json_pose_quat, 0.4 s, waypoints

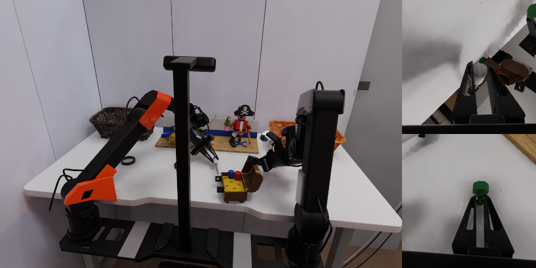R 299 -207 32, 54 67 -51, 78 -62 2, 9. L 297 -51 33, -41 -71 -58, 17 -68 71, 15. Camera -556 -117 520, 90 13 -41, 14 -99 1
{"right": {"position": [0.299, -0.207, 0.032], "rotation": [0.210, -0.780, -0.382, -0.448], "gripper": 0.009}, "left": {"position": [0.297, -0.051, 0.033], "rotation": [0.398, 0.889, -0.005, -0.227], "gripper": 0.015}}

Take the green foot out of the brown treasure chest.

{"right": {"position": [0.299, -0.207, 0.022], "rotation": [0.212, -0.782, -0.381, -0.446], "gripper": 0.000}, "left": {"position": [0.297, -0.051, 0.032], "gripper": 0.000}}
